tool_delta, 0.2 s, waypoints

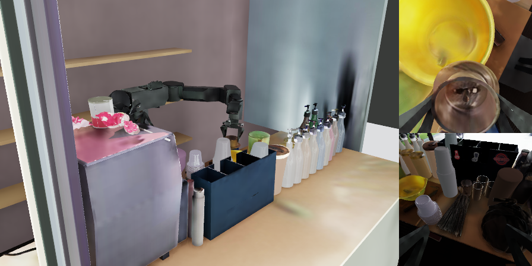R -250 541 1530, 81 44 -39, -44 0 -90, 99. L 173 684 1777, -9 96 -25, -92 1 38, 73. Base. Camera 829, 0 34 94, 100 0 0

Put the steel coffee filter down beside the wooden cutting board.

R500500500500500500500 L451506512497501514494 B500500500
